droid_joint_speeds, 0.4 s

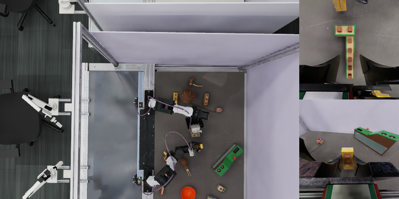R joints 48 118 45 77 37 -1, 397 -14 105, 98 20 3, 20 -98 -2, 31. L joints -13 104 67 -35 42 63, 347 139 52, 8 -70 -71, -99 -13 2, 67. Camera 56 289 2009, -3 2 -100, 100 1 -3

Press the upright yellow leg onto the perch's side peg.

[0.11, -0.39, 0.04, -0.45, 0.12, 0.00, 1.00, 0.44, 0.11, -0.06, -0.27, 0.41, 0.60, 0.24]
